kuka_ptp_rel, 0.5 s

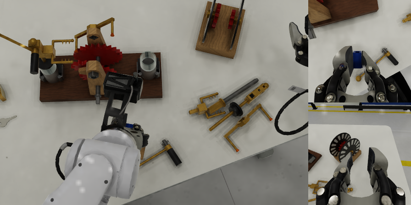R joints -1 -13 -37 -113 3 26 -30, 499 -323 204, 97 14 -22, 15 -99 0, 30. L joints 61 -71 -41 -99 61 21 -71, 438 31 68, 44 -24 -86, -48 -88 0, 17. Camera 204 50 925, 30 -9 -95, -29 -96 0

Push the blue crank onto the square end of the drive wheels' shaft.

L: PTP_REL {A1 0.17, A2 1.36, A3 -3.86, A4 0.11, A5 0.81, A6 6.59, A7 -1.40}
L: GRIP(0.0)
